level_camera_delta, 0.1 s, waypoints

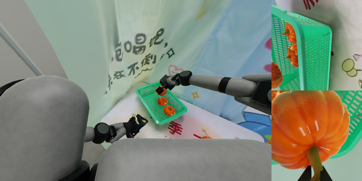R 226 512 539, -1 88 47, -69 -35 64, 8. L 40 538 235, 73 58 36, -52 81 -26, 89. Base. Camera 686, 1 72 69, 100 -1 0

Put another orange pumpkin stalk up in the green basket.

R498504506500502500492 L500501500499501500501 B500500500
